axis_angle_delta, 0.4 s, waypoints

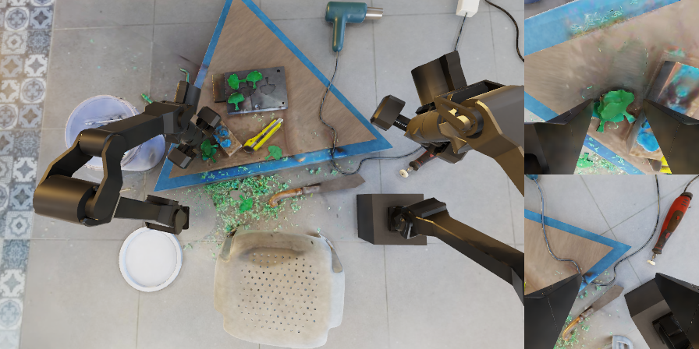R 210 -271 250, 20 -13 -97, -50 -87 2, 86. L 230 261 80, 0 0 -100, 82 -58 0, 57. Camera 55 34 796, 10 5 -99, 0 -100 -5

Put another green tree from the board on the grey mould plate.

right rotation: -0.45 -0.72 0.53 0.1
left position: -0.1 0.0 -2.2; rotation: 0.65 0.64 -0.42 0.4; gripper: 5.8
